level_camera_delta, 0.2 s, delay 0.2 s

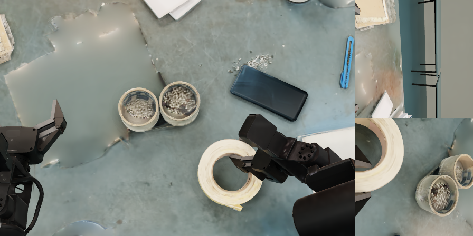R 133 891 159, -50 82 27, 48 0 88, 35. L -271 757 234, 0 23 97, 100 0 0, 107. Camera 946, 0 97 25, 100 0 0

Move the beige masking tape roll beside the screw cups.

R455497494501513499465
